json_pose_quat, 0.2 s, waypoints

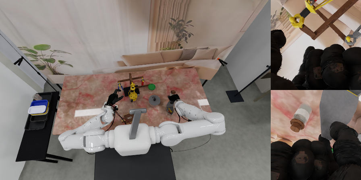R 395 -393 156, 14 28 -95, -99 13 -11, 17, tips 16 -130 196, 10 -161 194, 8 -122 130, 21 -120 123, 32 -118 111. L 428 73 307, 34 -94 5, 94 34 0, 48, tips -18 113 192, -15 175 195, -1 122 125, 9 123 120, 18 125 101. Camera -197 -17 1426, 50 -3 -86, -9 -100 -2
{"right": {"position": [0.395, -0.393, 0.156], "rotation": [0.151, -0.657, 0.736, 0.058], "gripper": 0.017, "thumb": [0.016, -0.130, 0.196], "index": [0.010, -0.161, 0.194], "middle": [0.008, -0.122, 0.130], "ring": [0.021, -0.120, 0.123], "little": [0.032, -0.118, 0.111]}, "left": {"position": [0.428, 0.073, 0.307], "rotation": [0.592, 0.398, 0.564, -0.417], "gripper": 0.048, "thumb": [-0.018, 0.113, 0.192], "index": [-0.015, 0.175, 0.195], "middle": [-0.001, 0.122, 0.125], "ring": [0.009, 0.123, 0.120], "little": [0.018, 0.125, 0.101]}}

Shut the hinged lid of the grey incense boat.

{"right": {"position": [0.368, -0.394, 0.151], "rotation": [0.208, -0.662, 0.720, 0.018], "gripper": 0.019, "thumb": [0.016, -0.131, 0.195], "index": [0.011, -0.160, 0.194], "middle": [0.008, -0.122, 0.129]}, "left": {"rotation": [0.592, 0.398, 0.564, -0.416], "gripper": 0.050, "thumb": [-0.017, 0.113, 0.192], "index": [-0.015, 0.174, 0.195]}}
